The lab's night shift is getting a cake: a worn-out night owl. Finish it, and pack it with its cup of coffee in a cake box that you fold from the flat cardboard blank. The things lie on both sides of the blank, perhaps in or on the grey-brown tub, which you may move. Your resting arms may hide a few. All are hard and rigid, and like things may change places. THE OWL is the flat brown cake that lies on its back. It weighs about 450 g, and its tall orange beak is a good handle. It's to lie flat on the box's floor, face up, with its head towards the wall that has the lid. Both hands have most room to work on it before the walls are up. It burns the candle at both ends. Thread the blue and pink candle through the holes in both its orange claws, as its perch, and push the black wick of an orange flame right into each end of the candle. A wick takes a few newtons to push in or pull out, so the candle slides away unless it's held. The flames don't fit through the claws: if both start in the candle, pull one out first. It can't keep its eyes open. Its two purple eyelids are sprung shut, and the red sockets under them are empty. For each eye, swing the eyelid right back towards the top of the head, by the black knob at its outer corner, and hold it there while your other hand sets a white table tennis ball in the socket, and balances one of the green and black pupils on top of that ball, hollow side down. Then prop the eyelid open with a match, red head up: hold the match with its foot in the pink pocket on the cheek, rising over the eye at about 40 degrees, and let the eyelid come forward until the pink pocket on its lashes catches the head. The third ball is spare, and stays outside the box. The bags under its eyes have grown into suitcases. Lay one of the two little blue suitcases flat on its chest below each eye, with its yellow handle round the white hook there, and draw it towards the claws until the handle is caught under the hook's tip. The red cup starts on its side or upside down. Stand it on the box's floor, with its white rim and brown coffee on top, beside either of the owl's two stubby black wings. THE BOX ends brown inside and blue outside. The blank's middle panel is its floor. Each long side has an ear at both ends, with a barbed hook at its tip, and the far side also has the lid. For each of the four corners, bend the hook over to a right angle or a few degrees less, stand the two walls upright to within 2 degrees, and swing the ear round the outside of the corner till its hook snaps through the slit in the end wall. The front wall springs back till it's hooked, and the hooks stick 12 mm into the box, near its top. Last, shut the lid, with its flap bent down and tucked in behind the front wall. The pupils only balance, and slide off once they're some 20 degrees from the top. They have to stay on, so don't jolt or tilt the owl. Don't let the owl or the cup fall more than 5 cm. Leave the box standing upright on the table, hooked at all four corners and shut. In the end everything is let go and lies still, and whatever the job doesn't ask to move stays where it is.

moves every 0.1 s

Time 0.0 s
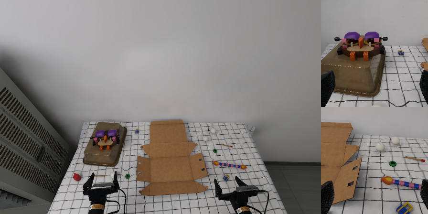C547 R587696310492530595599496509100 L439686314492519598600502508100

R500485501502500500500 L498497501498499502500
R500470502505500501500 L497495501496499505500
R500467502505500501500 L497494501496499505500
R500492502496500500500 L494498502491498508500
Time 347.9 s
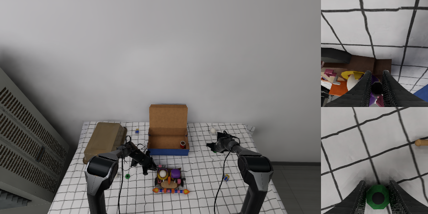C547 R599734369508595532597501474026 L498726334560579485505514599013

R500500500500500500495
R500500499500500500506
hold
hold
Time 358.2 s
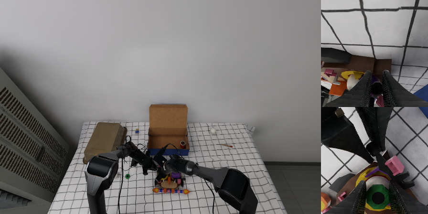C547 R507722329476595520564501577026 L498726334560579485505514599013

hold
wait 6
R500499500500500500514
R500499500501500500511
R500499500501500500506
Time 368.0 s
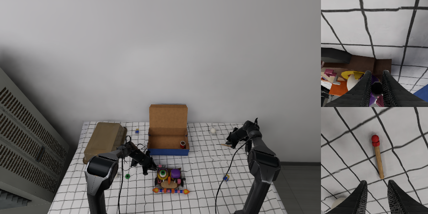C547 R619722376483597519459510410023 L498726334560579485505514599013

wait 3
R499502501
R497505501498500501500
R496506501
R495507501497499501500
R495508501497499501500
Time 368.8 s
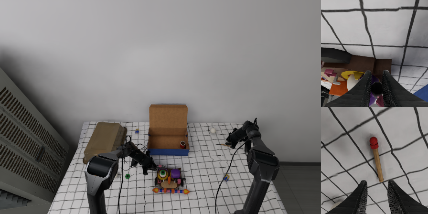C547 R619724376482597517458508410023 L498726334560579485505514599013

R496507501
R495507501498499501500
R495507501498499502500
R495506501
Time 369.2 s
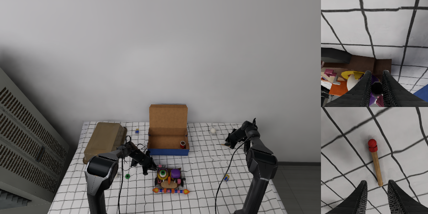C547 R619727376480597514458505409023 L499726334560579485505514599013

R495507501498499501500
R495507501497499501500
R495506501498499501500
R495506501498499501500
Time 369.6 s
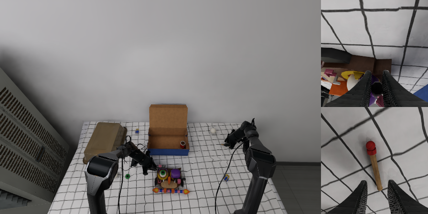C547 R618729376479597512458502409023 L499726334560579485505514599013

R495507501
R496505501499499501500
R496506500
R496507501
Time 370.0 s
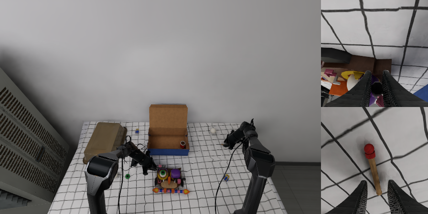C547 R618731376479597510458500409023 L499726334560579485505514599013

R496505501
R497506501
R497508502
R496509502
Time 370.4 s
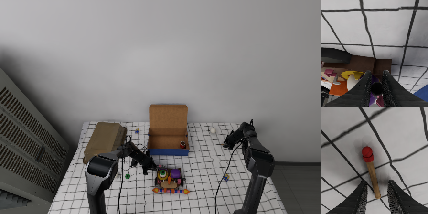C547 R618733376478597509458499409023 L499726334560579485505514599013

R496511502
R496508501
R496506501
R500500500500500500500
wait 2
R498500502
R498501502501499500495
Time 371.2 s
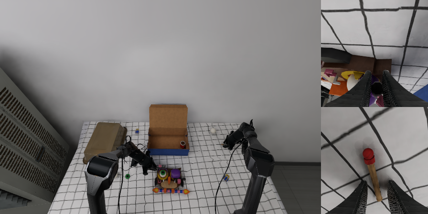C547 R618733376478597510458500409022 L499726334560579485505514599013

R499501501501499500495
R499501501501499500492
R499501501501500500492
R498501502501500500493
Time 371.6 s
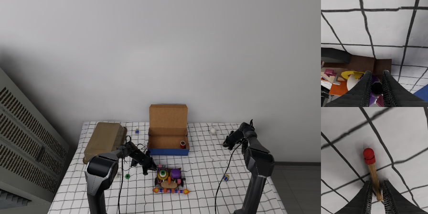C547 R618733376478597510458500409012 L499726334560579485505514599013

R498501501500500500495
R498501501500500500495
R499501502501500500495
R499501501501499500495
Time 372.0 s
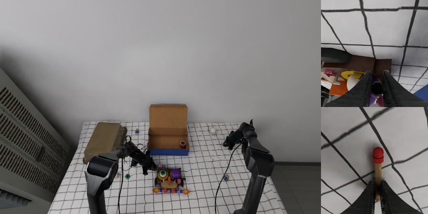C547 R618733376478597510458500409005 L499726334560579485505514599013

R499501501501499500495
R498501501501499500495
R498501501501500500506
R498501501
R498501501
R498501501
R498501501
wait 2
R496487500501499499500
R494473499503499498500
R481463499505493494500
R467458499507487491500
R460465497507484490500
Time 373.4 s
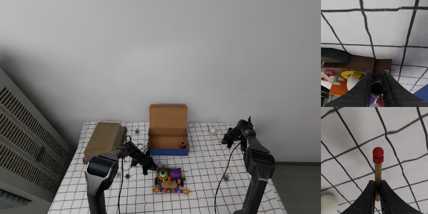C547 R611723376482598513466506406006 L499726334560579485505514599013

R460472495507483491500
R470480496506487492500
R471482495506486492500
R470481494506485492500
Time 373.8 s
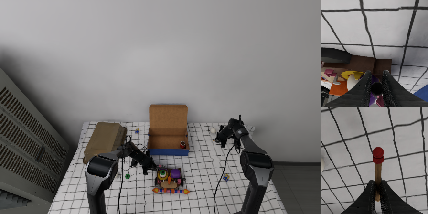C547 R598717374488598516482513403006 L499726334560579485505514599013

R474483495506487493500
R471483494507485493500
R468483492507484492500
R475486493506486493500
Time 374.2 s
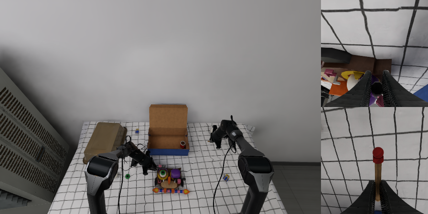C547 R588713372491598520498519402006 L499726334560579485505514599013

R472485492507485493500
R469485491507483493500
R477487493506486494500
R473487492507485494500
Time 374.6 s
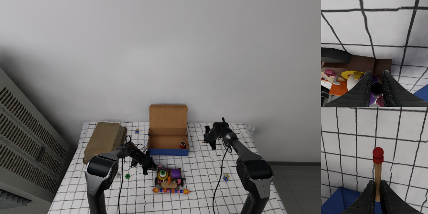C547 R578710369493597523515524404006 L499726334560579485505514599013

R469488489508483493500
R478490492507486494500
R474489491507484494500
R471489489507483494500
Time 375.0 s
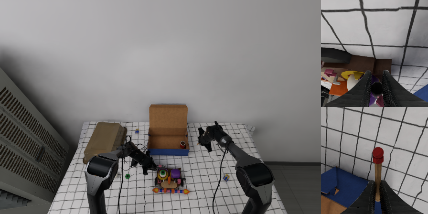C547 R568707365495596528531528409006 L499726334560579485505514599013

R478491491506486495500
R474491489507484495500
R470491487508482495500
R479492491507486496500
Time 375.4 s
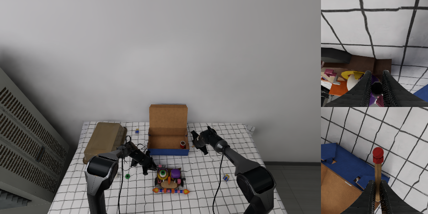C547 R559706361494595532548531418006 L499726334560579485505514599013

R475493489507485496500
R471493487508482495500
R478494490506486496500
R475494489507484496500
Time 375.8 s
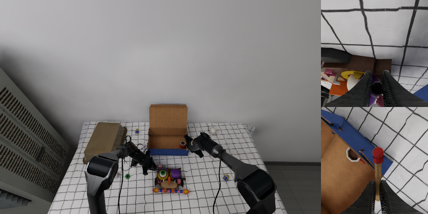C547 R550706357492593536561533428006 L499726334560579485505514599013

R471495486507482496500
R478495489506485496500
R475496487507484496500
R471496484507482496500
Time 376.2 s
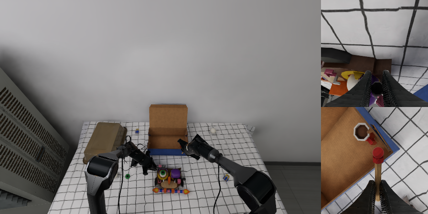C547 R541706352490592538573533440006 L499726334560579485505514599013

R478496488506486497500
R475497486507484497500
R472498483507482497500
R478498487506485498500
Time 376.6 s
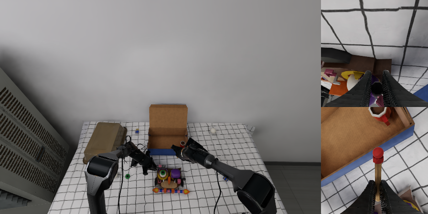C547 R533707346486590540583533455006 L499726334560579485505514599013

R475498484506484498500
R472500481507482497500
R478499485506485497500
R475500482506483498500
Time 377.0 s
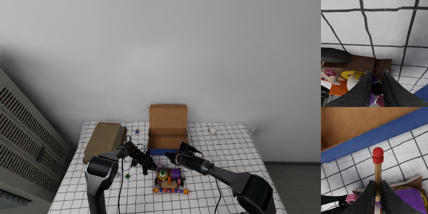C547 R524708340481589541590532471006 L499726334560579485505514599013

R473502479506482498500
R478501483505485498500
R476502480505483498500
R474505477505482497500
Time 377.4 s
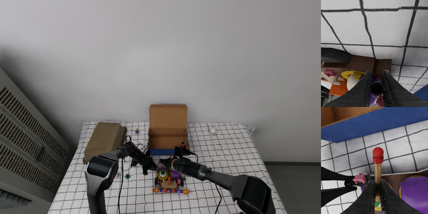C547 R517709334476588541594532487006 L499726334560579485505514599013

R478506481505484497500
R477508478505483497500
R477510477504483497500
R478510478504484497500
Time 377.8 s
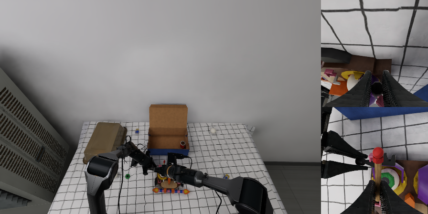C547 R509711326471587540595529505006 L499726334560579485505514599013

R482514482503487497500
R487516488503490498500
R492514493502493498500
R495513496501496499500
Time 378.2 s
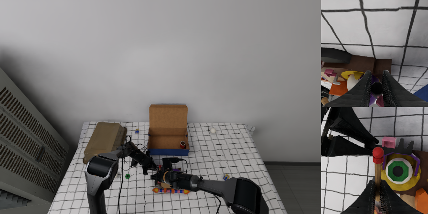C547 R505716322470587538595527515006 L499726334560579485505514599013

R497512499
R497512500
R498511500
R499510501
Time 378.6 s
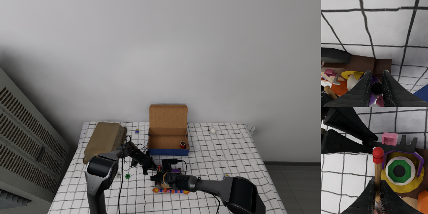C547 R504720322470587538595526515006 L499726334560579485505514599013

R499509501
R500510501
R500509502
R500506502
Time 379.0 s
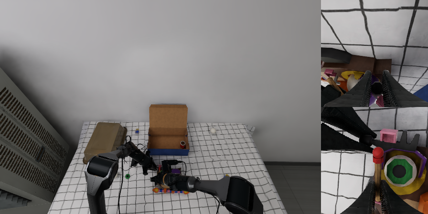C547 R504722322469587538595527516006 L499726334560579485505514599013

R500503501
R500501501
hold
hold
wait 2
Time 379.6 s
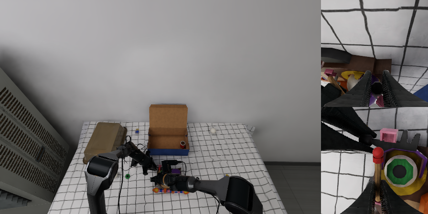C547 R504723322469587538595527516006 L499726334560579485505514599013

hold
hold
hold
R500500499
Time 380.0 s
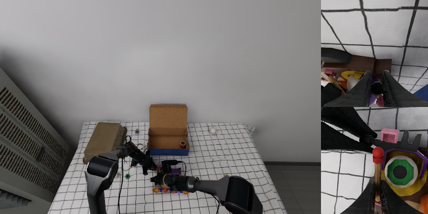C547 R504723322469587538595526517006 L499726334560579485505514599013

R500499498500501500500
R501500498
R502500499
hold
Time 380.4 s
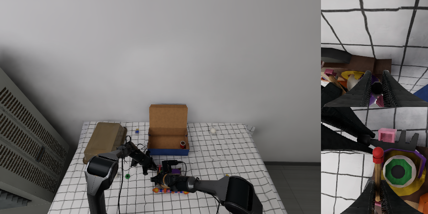C547 R505723322469587539595527516006 L499726334560579485505514599013

hold
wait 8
R500501500
R500503500
R500504500
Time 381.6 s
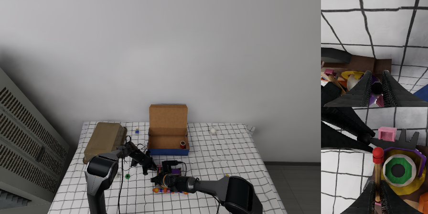C547 R505723321470587539595526516006 L499726334560579485505514599013

R500505499
R500505499
R499504499
R498504499
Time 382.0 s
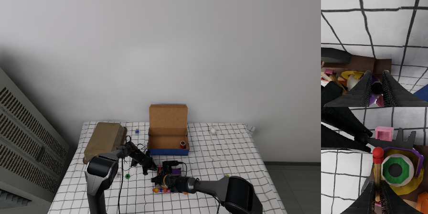C547 R505724322470587539595526515006 L499726334560579485505514599013

R498504499
R498503499
R498504499
R498504499
R498504499
R498504499
R498504499
R499503499
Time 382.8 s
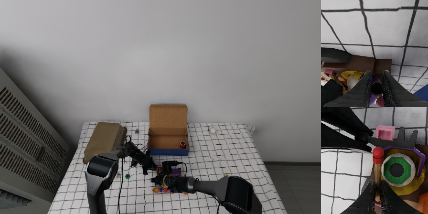C547 R505724321470587539595526515006 L499726334560579485505514599013

hold
hold
hold
L500498500500500500514
L500497500500500500508
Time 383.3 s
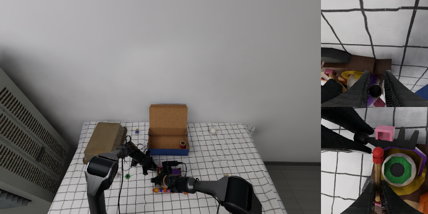C547 R505724321469587539595527516006 L499726334560579485505514599020

L500496500
L500496500
L501495497
L501494493
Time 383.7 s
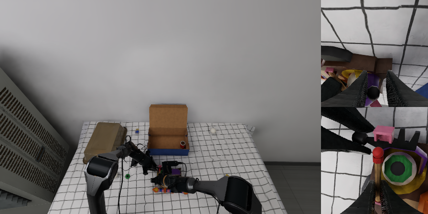C547 R505724321469587539595526516006 L499725334560579486504514599021

L501495493
L501496492
L500496491
L500496490
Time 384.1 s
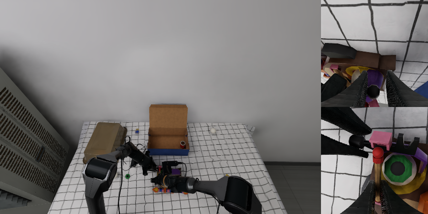C547 R505724321469587539595526516006 L498724333560579486504514599021

L500497488
L500499491
L501500493
L501501494
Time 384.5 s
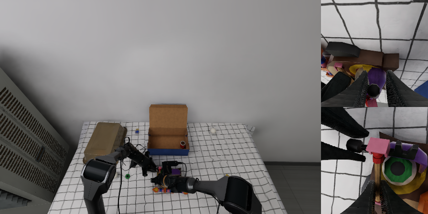C547 R505724321469587539595526516006 L498723332560579487504513599021

L501501494
L501501494
L501501494
L501501494
L501501494
L501501494
L501500496
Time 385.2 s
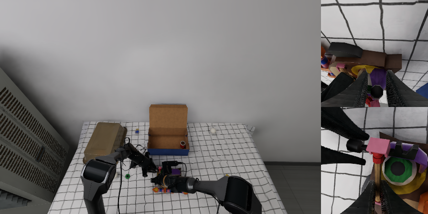C547 R505724321469587539595526516006 L498723331560579487504514599021

L501500498
hold
hold
R499498500500501500514
R498497500500501500506
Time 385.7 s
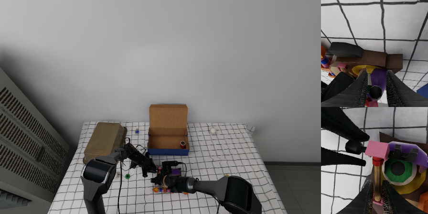C547 R505725321469587539595527516013 L498723331560579486504514599021

R498497500
R498497501
R498496501
R497496501
R497496501
R497496501
R497496501
R498496502
R498496502
R498496502
R498496502
R498496502
R498496502
R498496502
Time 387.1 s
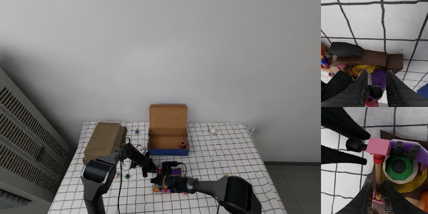C547 R504725321469587538595527516012 L498723331560579486505514599021

R498496501
R498497501
R499498500
R499498500
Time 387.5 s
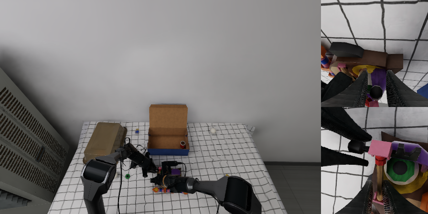C547 R504724321470587539595527515012 L498723331560579486505514599021

R499498500
hold
hold
R499498500
R499498500
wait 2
R504488495 L488492500
R509478490 L476484501
R515473491498504503513 L476481492501504503516
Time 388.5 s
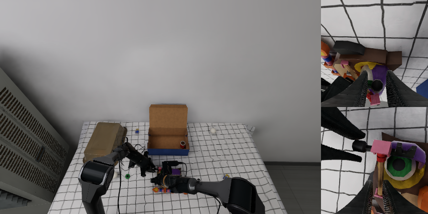C547 R505720320469587539595528515015 L495720331560579487505513599025

R520476493495508504513 L481484483502508506516
R526487497492512505507 L490490474504513509508
R529493500490515506500 L495496470505516511500
R530497502488518506500 L497499470506518512500
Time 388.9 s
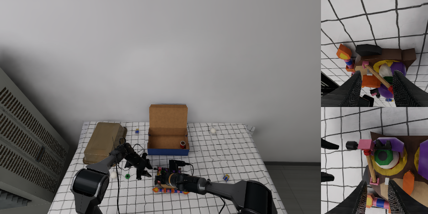C547 R511714318468588536594534500024 L492716323551584483519508598036

R528498502488518507500 L496501473506518513500
R526498500488518508500 L494502478508518513500
R525499500488518508500 L494502482509517513500
R524500499489518508500 L493502486510517512500
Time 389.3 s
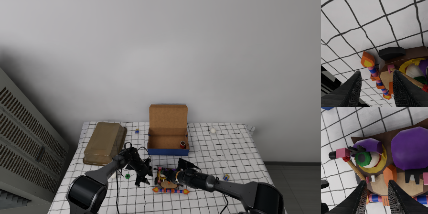C547 R519713318467589531588541477024 L491716315535591480539504592036

R522500499489518508500 L493502489511517512500
R521500499489518509500 L493502492512517512494
R520500500489518509500 L494502495512517511494
R520501499489519509500 L495502499512517511493
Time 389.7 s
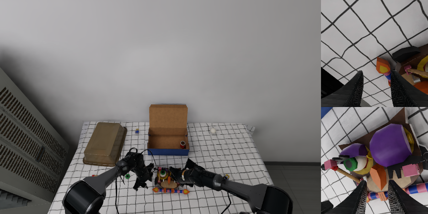C547 R525712317465590527577544454024 L489716310520597484558501582030

R519501499490519509500 L497501501513517510500
R518502499490519509500 L499500504514517510500
R517502500490519509500 L501499507514517509500
R516502501491519510500 L504499509514517508500
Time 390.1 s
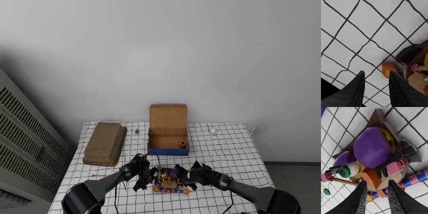C547 R530713316461589523562544435024 L489716309507600494573499568027

R516503501491519510500 L506499511514517508500
R516504501491519509500 L511497513515518507500
R515504502491520509500 L514496515515518506500
R515504502491520508500 L519496516515518505500
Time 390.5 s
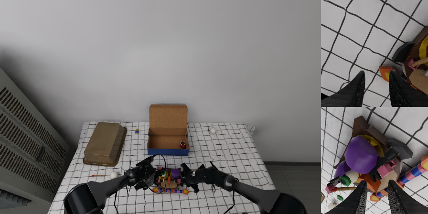C547 R534714316457588522542541419024 L491716310499600507586497551027

R515504503491520508500 L521497516515518505500
R516505503491520508500 L525498515515519504500
R516506502491520508500 L528498515515519504500
R516507502491521508500 L532499514514519503500
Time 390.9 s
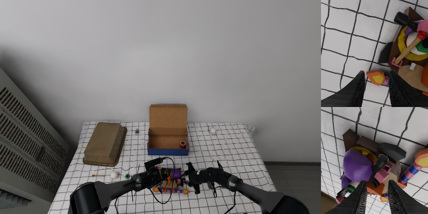C547 R538715316454586522521534408024 L498715313496597522595497530027

R516507503491521507500 L535499512514519503500
R516508503492521506500 L538500510514519502500
R515509503493519505500 L537500508512517502500
R513508502494516504500 L532500507510514501500
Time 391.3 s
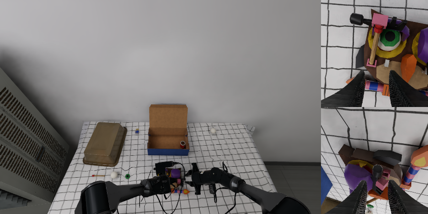C547 R541717316452585523500526404024 L507716314498594535600498510027

R510505502496510503500 L527500505508511500500
R508504501498506501500 L523501504506509500500
R506504500499503500500 L521501503505507499500
R506504499 L519501503504506499500
